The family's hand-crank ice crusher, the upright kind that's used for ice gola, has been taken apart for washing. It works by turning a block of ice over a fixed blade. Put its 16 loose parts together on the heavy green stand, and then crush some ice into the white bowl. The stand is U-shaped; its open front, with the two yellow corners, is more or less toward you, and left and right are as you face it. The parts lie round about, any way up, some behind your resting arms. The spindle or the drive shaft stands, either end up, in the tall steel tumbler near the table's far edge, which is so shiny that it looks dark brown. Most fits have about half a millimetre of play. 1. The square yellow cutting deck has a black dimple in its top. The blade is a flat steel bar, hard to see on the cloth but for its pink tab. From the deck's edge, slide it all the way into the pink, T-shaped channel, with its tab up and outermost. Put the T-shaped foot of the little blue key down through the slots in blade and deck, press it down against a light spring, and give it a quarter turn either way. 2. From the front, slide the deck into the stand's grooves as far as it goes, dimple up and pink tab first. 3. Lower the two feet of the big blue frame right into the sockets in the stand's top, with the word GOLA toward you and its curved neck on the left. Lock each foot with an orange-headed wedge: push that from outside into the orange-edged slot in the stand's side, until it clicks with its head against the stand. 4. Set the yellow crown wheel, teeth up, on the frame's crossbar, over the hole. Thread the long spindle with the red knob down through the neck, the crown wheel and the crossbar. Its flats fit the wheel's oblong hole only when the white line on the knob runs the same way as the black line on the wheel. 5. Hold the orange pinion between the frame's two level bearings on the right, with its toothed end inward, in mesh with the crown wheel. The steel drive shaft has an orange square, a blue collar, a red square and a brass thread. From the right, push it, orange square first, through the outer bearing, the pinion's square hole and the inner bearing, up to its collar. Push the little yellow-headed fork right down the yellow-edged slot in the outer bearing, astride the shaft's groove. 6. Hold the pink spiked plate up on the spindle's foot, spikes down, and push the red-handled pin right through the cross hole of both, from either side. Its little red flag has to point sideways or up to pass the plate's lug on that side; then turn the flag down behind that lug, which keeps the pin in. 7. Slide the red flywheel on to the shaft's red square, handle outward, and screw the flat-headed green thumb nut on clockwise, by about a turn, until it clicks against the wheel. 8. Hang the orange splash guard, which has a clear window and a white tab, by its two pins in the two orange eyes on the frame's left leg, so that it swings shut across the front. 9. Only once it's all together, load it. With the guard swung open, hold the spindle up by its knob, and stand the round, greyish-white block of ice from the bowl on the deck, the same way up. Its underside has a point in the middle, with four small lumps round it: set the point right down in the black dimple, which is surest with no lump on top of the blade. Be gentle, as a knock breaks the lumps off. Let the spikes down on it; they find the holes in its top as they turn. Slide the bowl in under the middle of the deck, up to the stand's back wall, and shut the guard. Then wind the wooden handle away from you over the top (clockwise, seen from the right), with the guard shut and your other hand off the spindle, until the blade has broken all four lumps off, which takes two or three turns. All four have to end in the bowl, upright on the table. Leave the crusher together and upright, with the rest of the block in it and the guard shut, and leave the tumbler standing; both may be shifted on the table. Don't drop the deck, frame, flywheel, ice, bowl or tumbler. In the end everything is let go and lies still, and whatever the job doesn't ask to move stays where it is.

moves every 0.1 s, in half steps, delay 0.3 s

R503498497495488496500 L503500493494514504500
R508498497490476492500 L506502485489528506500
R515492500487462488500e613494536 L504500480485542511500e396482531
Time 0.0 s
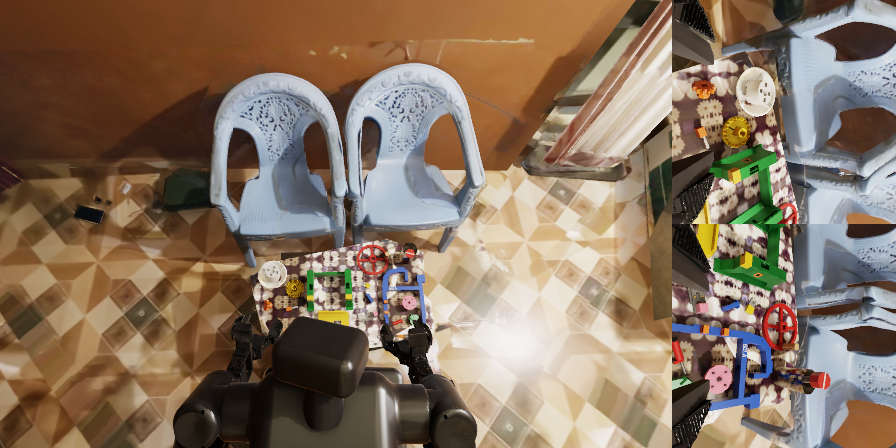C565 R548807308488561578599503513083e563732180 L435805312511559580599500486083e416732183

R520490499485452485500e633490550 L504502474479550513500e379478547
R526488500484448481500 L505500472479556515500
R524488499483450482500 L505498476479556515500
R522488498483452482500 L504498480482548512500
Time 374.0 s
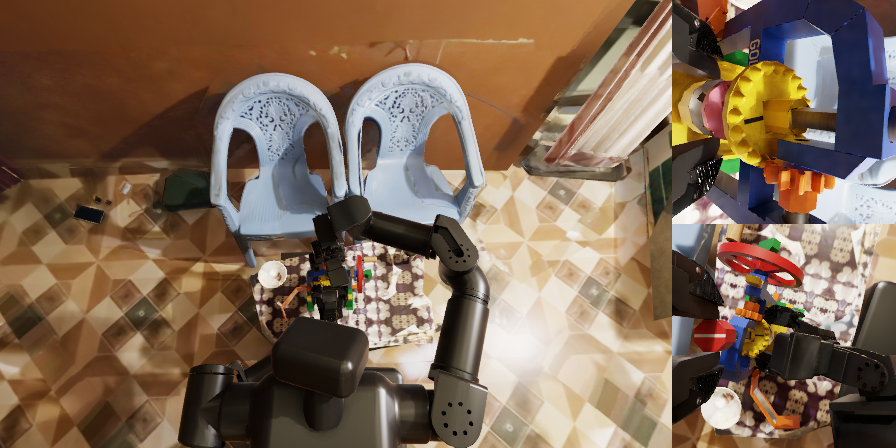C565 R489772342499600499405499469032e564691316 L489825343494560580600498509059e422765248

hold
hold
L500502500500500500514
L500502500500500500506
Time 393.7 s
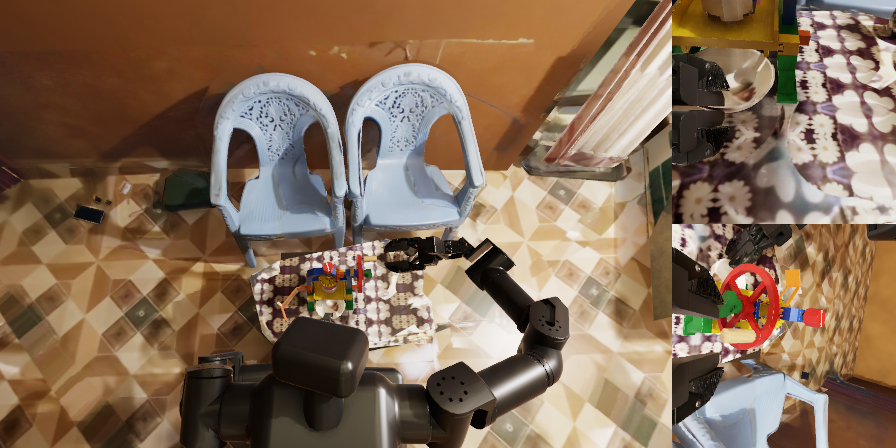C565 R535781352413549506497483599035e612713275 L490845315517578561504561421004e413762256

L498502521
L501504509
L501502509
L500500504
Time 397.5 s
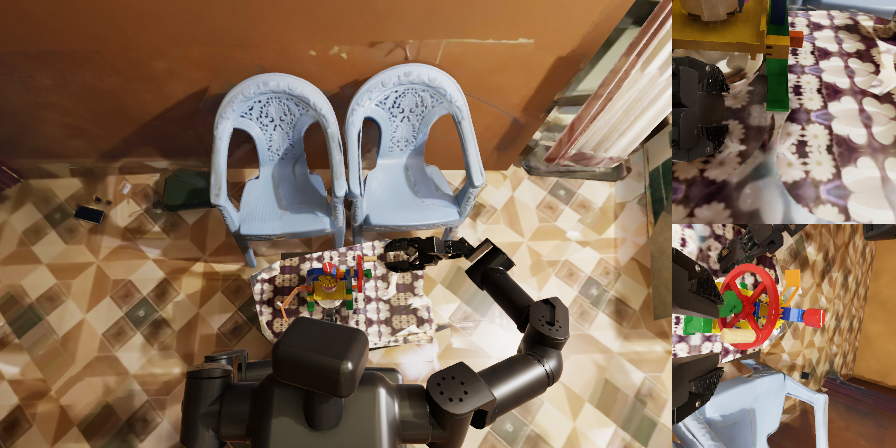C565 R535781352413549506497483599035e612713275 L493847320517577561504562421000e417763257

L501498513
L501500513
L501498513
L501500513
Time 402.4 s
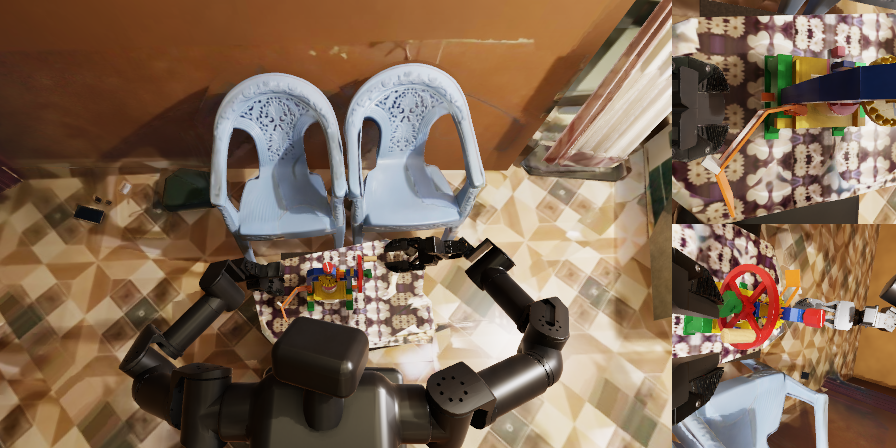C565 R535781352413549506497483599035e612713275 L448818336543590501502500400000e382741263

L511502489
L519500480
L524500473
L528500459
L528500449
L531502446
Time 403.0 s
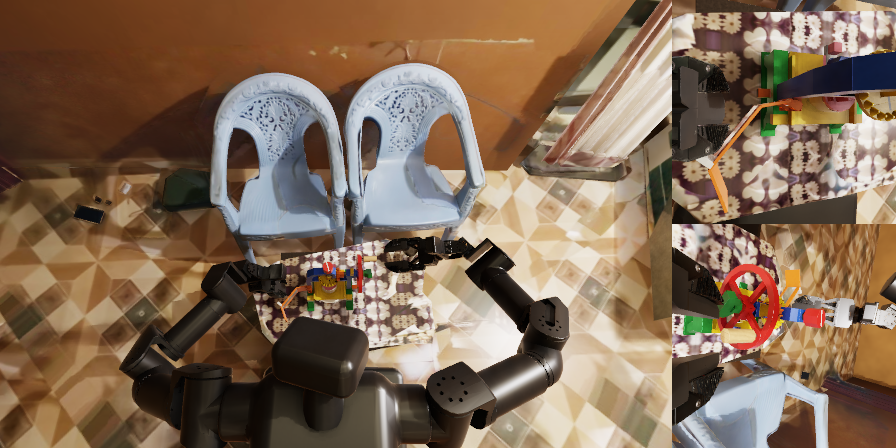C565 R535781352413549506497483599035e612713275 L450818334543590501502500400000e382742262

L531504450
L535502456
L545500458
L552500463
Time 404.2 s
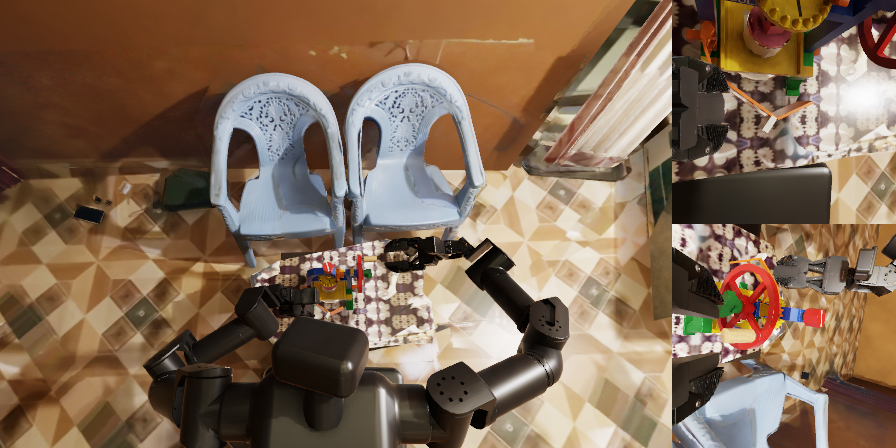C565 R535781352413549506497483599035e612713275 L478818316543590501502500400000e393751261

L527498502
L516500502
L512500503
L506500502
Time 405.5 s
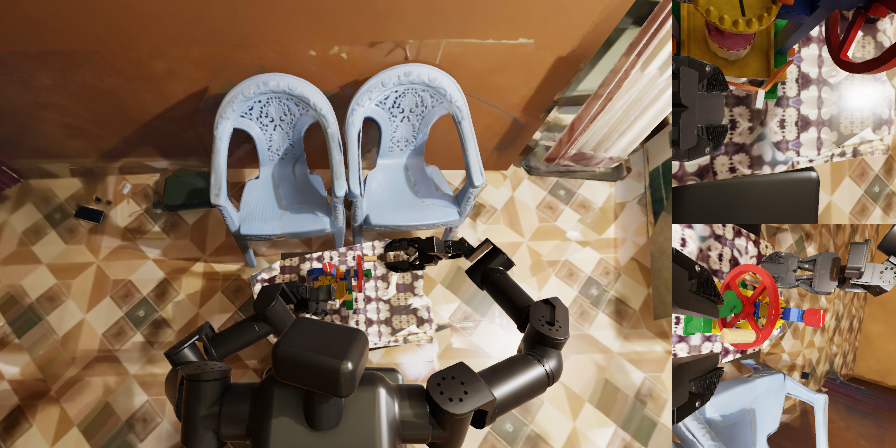C565 R535781352413549506497483599035e612713275 L487818318542591501502500400000e400754267

L501500507
hold
hold
hold
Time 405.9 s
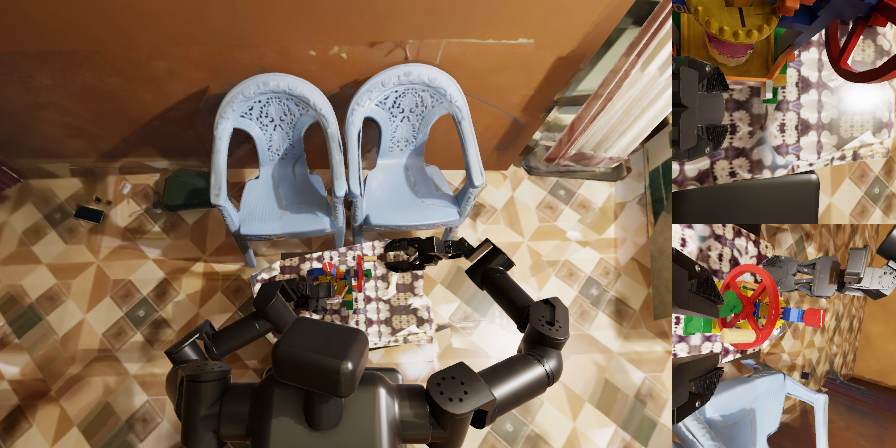C565 R535781352413549506497483599035e612713275 L487818320543590501502500400000e401754267

hold
R487508501 L500498485
R475514503 L498498467502498501500
R464520503501500503500 L494504456506498502500
R462522502 L486512462509500504500
R470518499 L476518475522500509500
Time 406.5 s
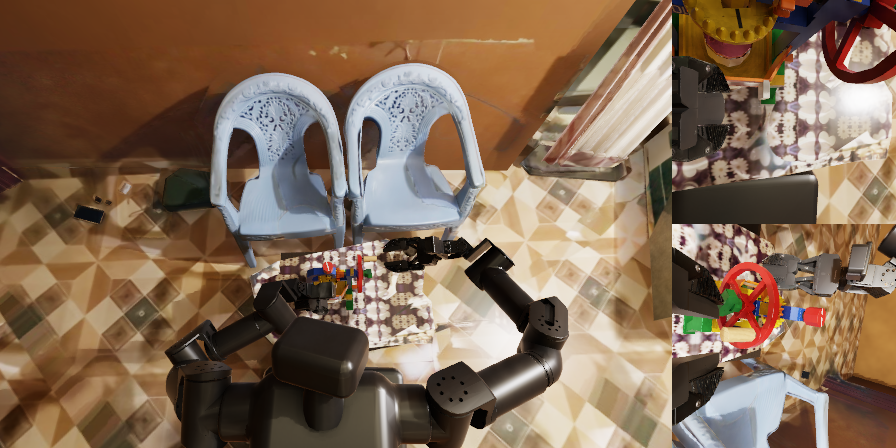C565 R534782353413549507498483598035e611714276 L488817319543590502502501400000e401754267

R480512501 L469522485534498512500
R488508502 L465528481542498513500
R491506501 L458532481548500515500
R496506498500500500466 L457536478551500517500
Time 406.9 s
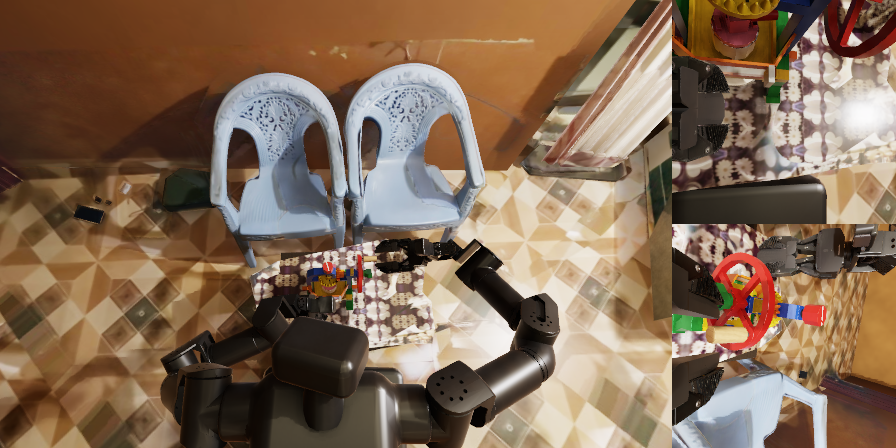C565 R528785353413548507498482598035e609716278 L485818316540591515503515401000e397755259

R498504499500500500466 L458536476551500517500
R498502499500500500474 L457540474550500516500
R500500500500500500483 L456540475550500516500
R500500500500500500483 L460536477543498516500
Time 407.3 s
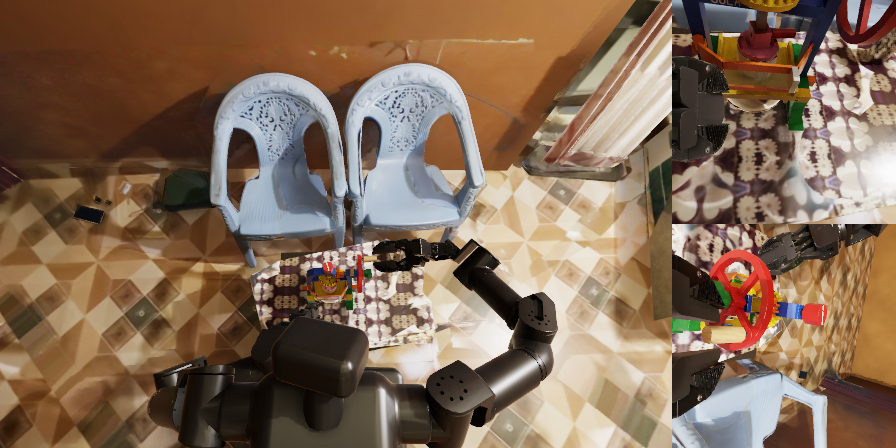C565 R526786353412548507498482598023e609717278 L478822317530581550502552415000e393754247

R500500500500500500483 L467532480536498513500
L482522486525500508500
L485518489517500507500
L493508495509500504500
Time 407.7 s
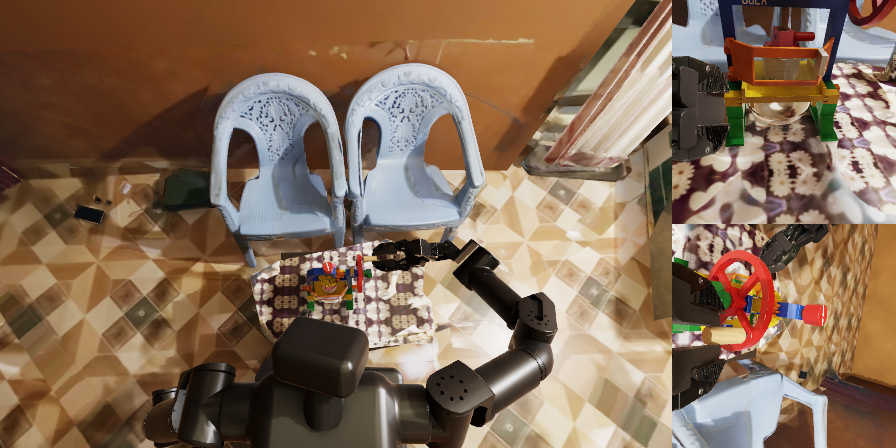C565 R526786353412548507498482598019e609717278 L470828315522560577497579439000e392753235

L499506493
L502500496
hold
L502502496
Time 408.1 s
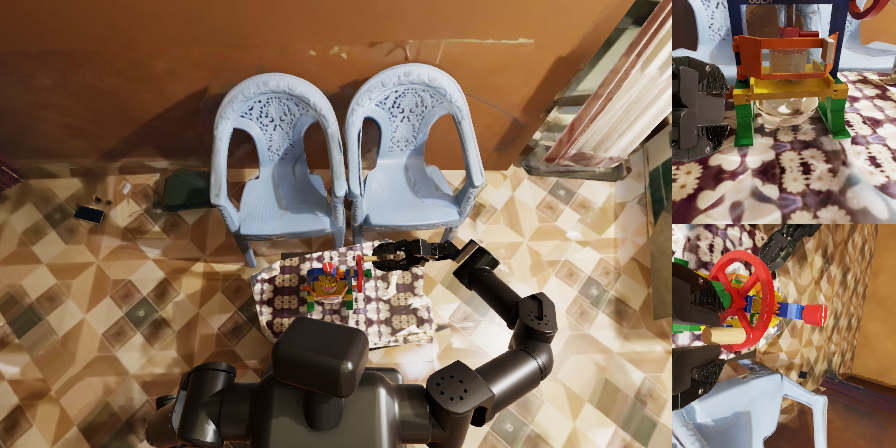C565 R526786353412548507498482598019e609717278 L468830314520552583493585448000e395754231

L502502496
L500502496
L500502496
L500502496
L500502496
L500502496
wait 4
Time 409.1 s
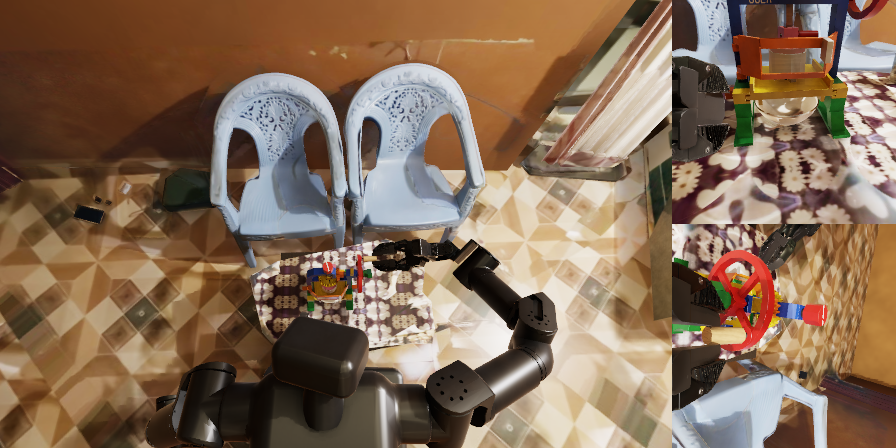C565 R526786353412548507498482598019e608717279 L468830314520552583494585448000e395754231

R499510508
R498518514
R499536519
R499548519
R500564506
R500574496
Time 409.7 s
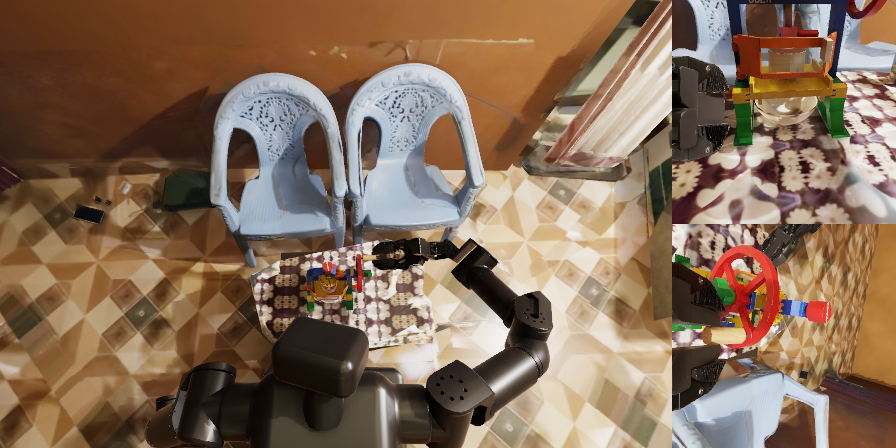C565 R526789355412548507498482598019e606719280 L468830314520552583494585448000e395754231

R501574472
R502568453
R501548435
R503532425
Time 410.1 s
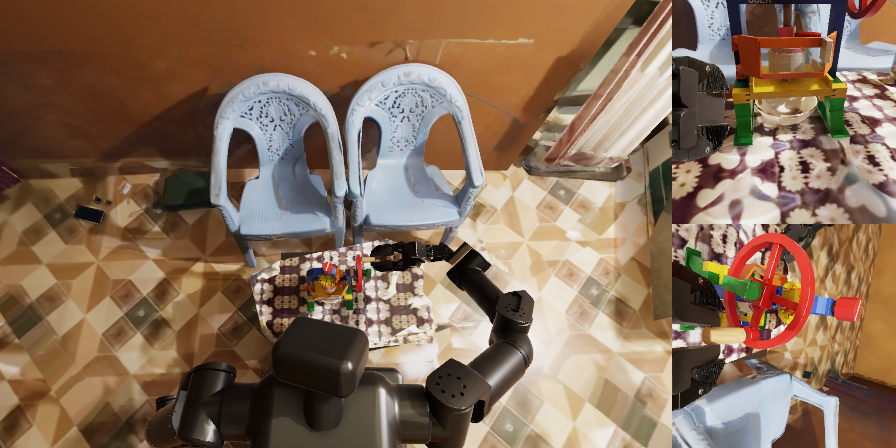C565 R526801356412548507498482598019e601726283 L468830314520552583494585448000e395754231

R502504421
R500486420
R500462433e549464444
R499446444e546458445
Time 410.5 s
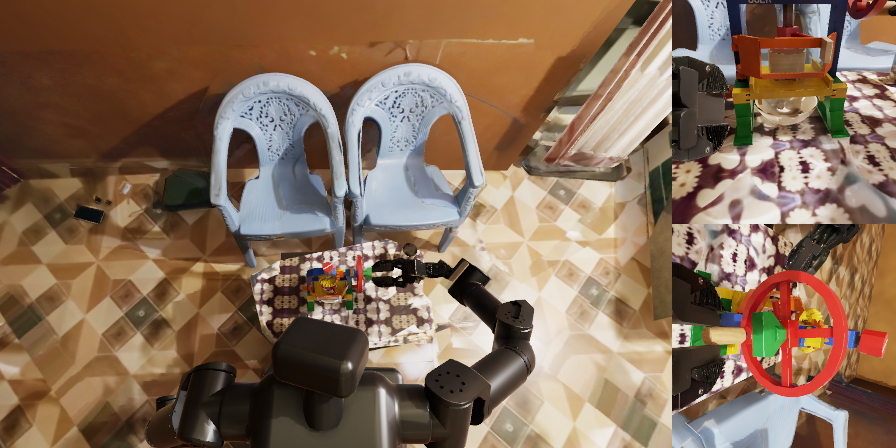C565 R527809344413548507498482598019e603728277 L468830314520552583494585448000e395754231

R499430465
R499424482
R499422508
R498424525
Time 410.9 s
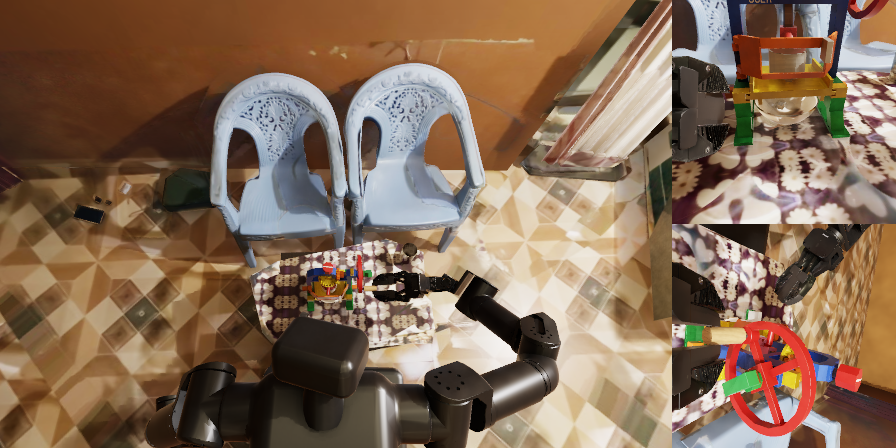C565 R527802331413548507498483598019e612720268 L468830314520552583494585448000e395754231

R497436549
R498448562
R497470575
R499488582
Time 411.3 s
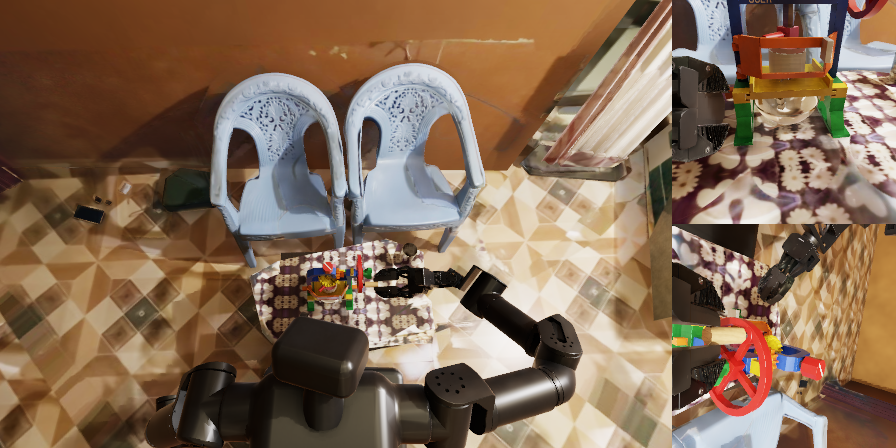C565 R527788333413548506498483599019e616713265 L468830314520552583494585448000e395754231

R498516579
R498536573e456552545
R499556554e452558537
R501566539
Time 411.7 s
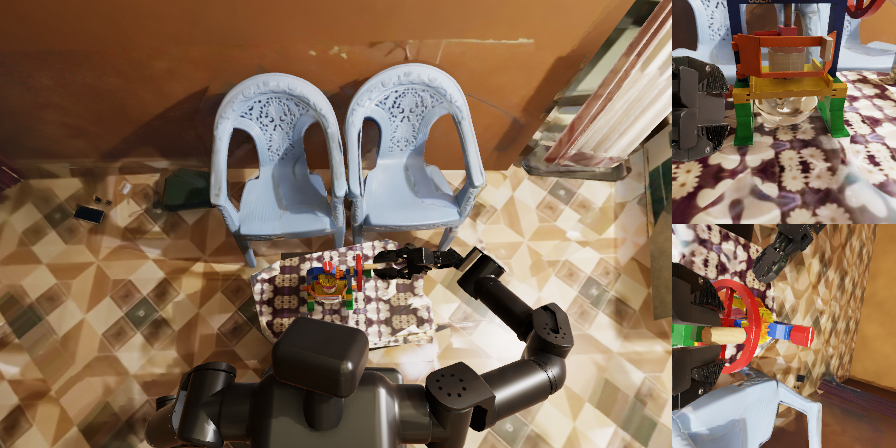C565 R526783347412548507498482598019e612716272 L468830314520552583494585448000e395754231

R500574515
R501578498
R501574472
R502566453
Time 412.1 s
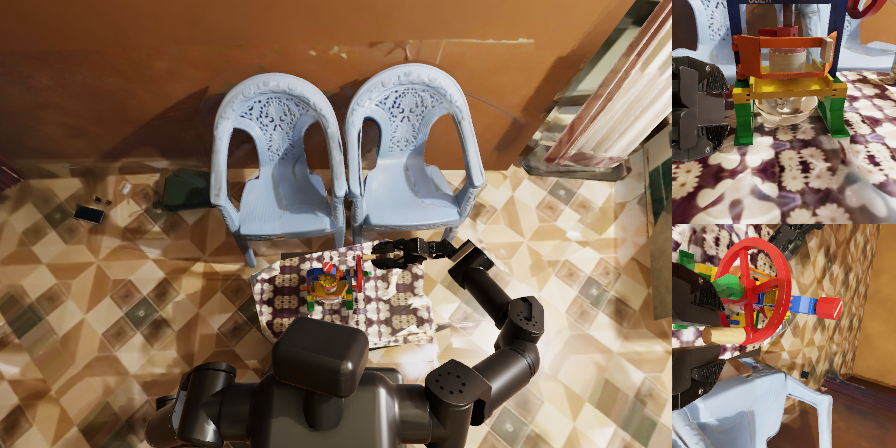C565 R526794357412548507498482598019e604725280 L468830314520552583494585448000e395754231

R502548436
R503532425
R502506421
R501488418
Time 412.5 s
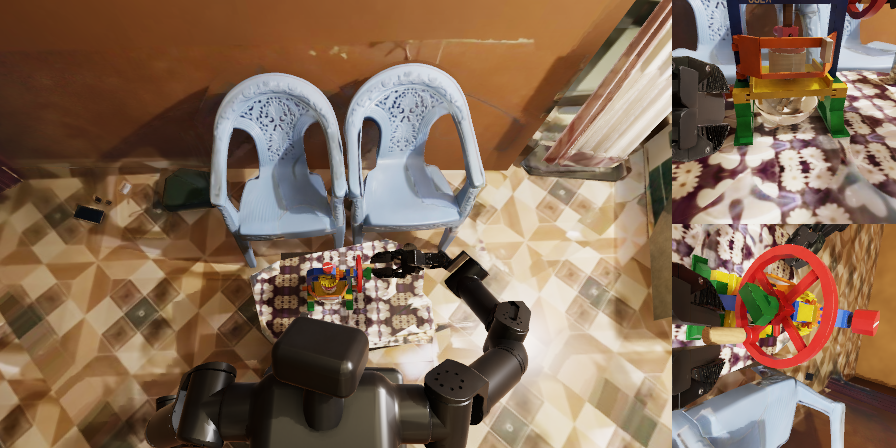C565 R526807351413548507498482598019e600731279 L468830314520552583494585448000e395754231

R500462431e549464444
R500446442e545458447
R499432465
R499426480
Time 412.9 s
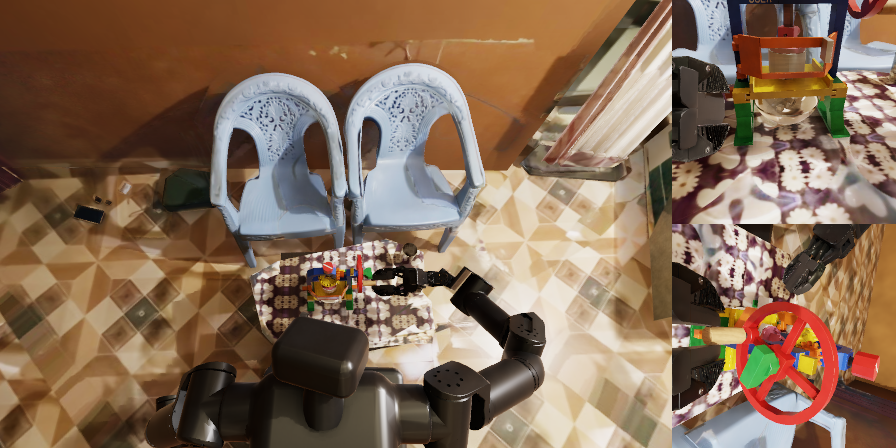C565 R527807336413548507498482598019e608727270 L468830314520552583494585448000e395754231

R499424508
R498424527
R499436549
R498446562
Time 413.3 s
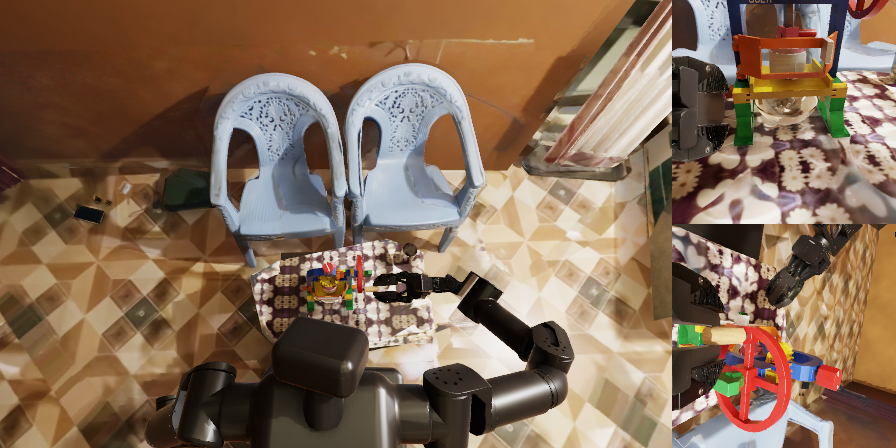C565 R527793330413548506498483599019e615718263 L468830314520552583494585448000e395754231

R497470575
R497488581
R499510571
R501522556
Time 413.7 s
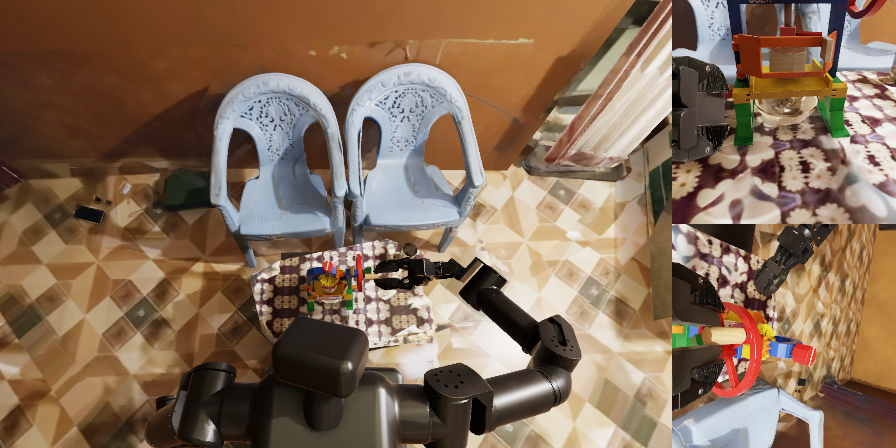C565 R527783339412548506497483598019e615716266 L468830314520552583494585448000e395754231

R501520535
R500516522e483524510
R500508511e490516503
R500504504
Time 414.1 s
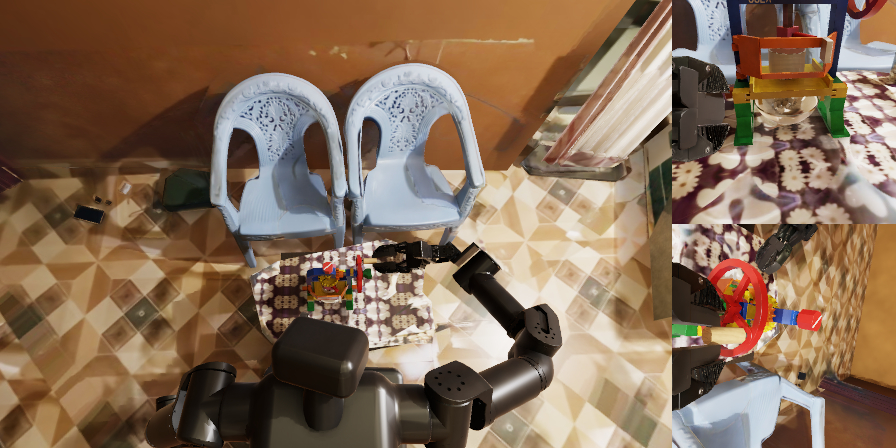C565 R526785351412548507498482598019e610721273 L468830314520552583494585448000e395754231

hold
hold
R502500501498500499523 L500500500500500500540
R500500500499500497523 L500500500500500500540
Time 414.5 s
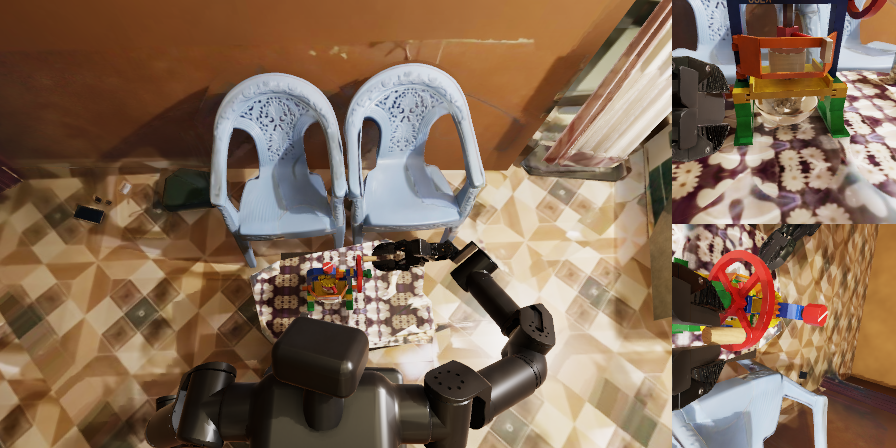C565 R526787353413548507498482598019e608724274 L468830314520552583494585448000e395754231

R500498500500500500520 L500500500500500500540
R500496500502500501509 L500500500500500500526
L500500500500500500514
L500500500500500500507
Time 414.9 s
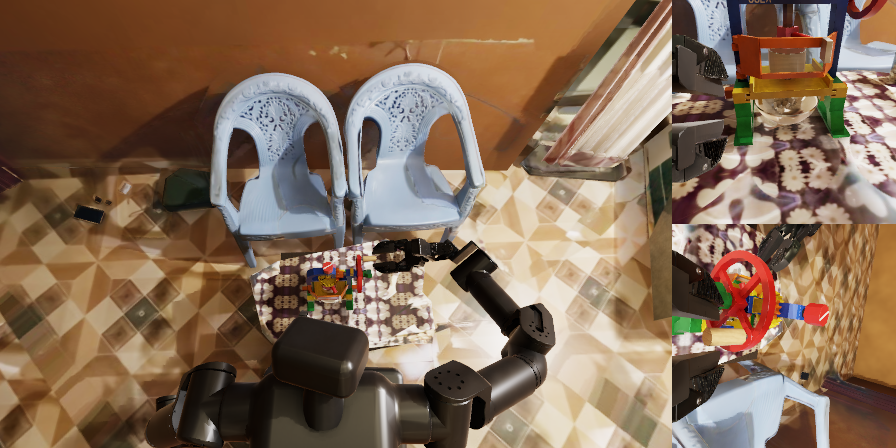C565 R526787353413549506498483599035e608724274 L468830314520552583494585448031e395754231

hold
hold
hold
hold
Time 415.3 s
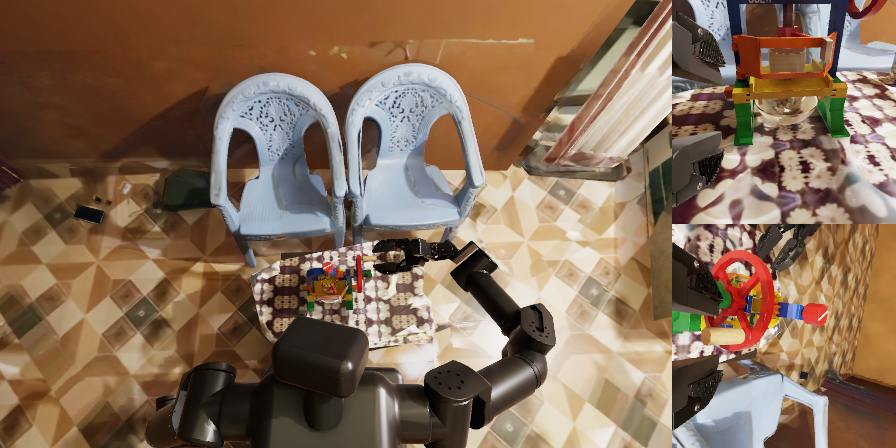C565 R526786353413548507498482598040e608723274 L468830314520552583494585448050e395754231

R515492500
R529484499
R546476499
R555470499
R554472501
R546474499
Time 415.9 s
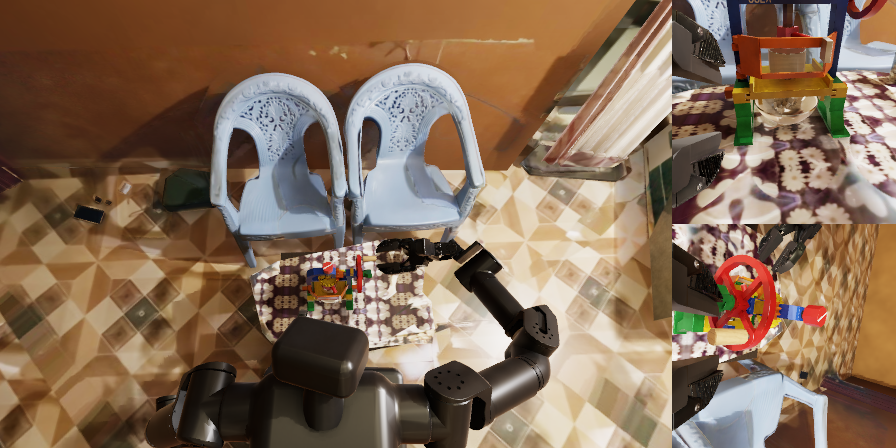C565 R530784352413548507498483598040e609722273 L468830314520552583494585448050e395754231

R530482500
R523486501
R510492502
R506496502
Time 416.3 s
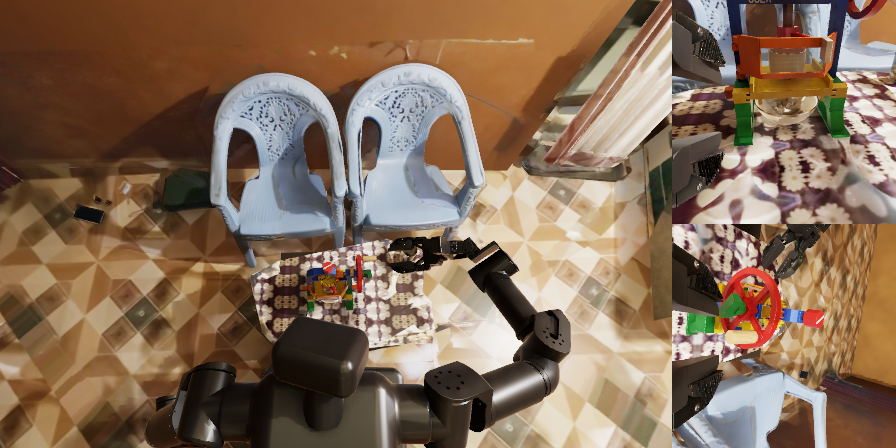C565 R539779352413548507498483598040e612719270 L468830314520552583494585448050e395754231

hold
hold
hold
hold
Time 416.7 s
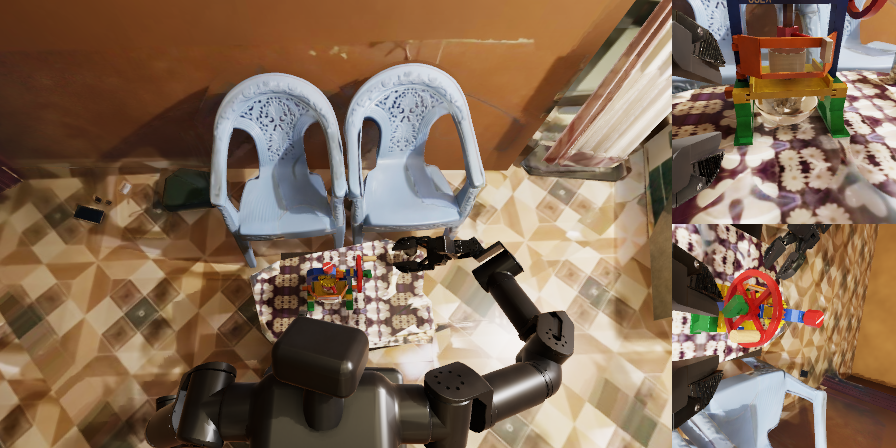C565 R542778352413548507498482598040e613718270 L468830314520552583494585448050e395754231

hold
hold
hold
hold
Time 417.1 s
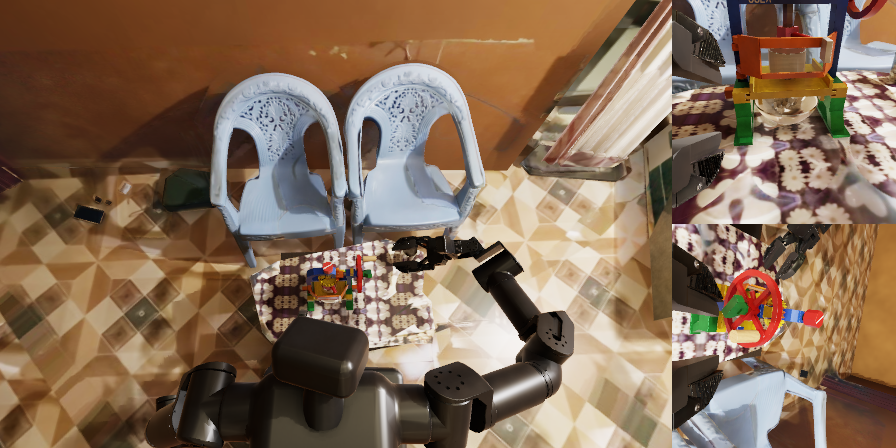C565 R541778352413548507498482598040e613718270 L468830314520552583494585448050e395754231

hold
hold
hold
hold
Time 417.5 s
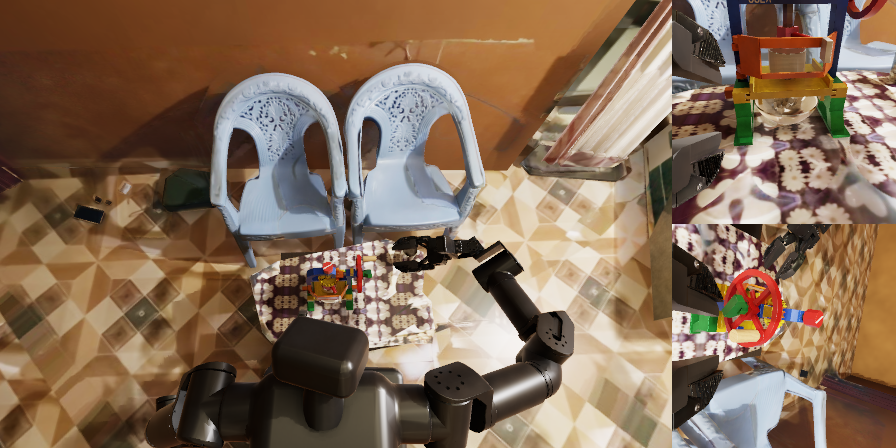C565 R542778352413548507498482598040e613718270 L468830314520552583494585448050e395754231

done
